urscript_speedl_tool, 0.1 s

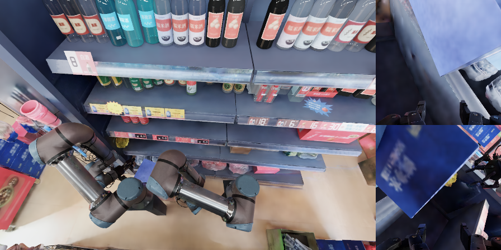R -158 1250 364, -63 4 77, -55 -73 -41, 53. L -470 1245 476, 47 49 73, -51 83 -22, 52. Camera 729, -2 83 55, 100 2 0

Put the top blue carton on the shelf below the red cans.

speedl(in_tool([0.003, -0.013, -0.005, 0.00, 0.00, 0.00]), a=5) # right
rq_move(103) # right
speedl(in_tool([0.006, -0.007, 0.001, 0.05, -0.01, -0.01]), a=5) # left
rq_move(102) # left
